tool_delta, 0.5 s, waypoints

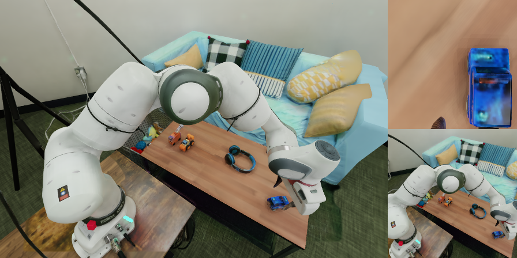R 366 719 269, 1 100 0, 12 0 -99, 90. Camera 820, 0 73 68, 100 0 0

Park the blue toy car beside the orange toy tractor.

R522500560499499498501
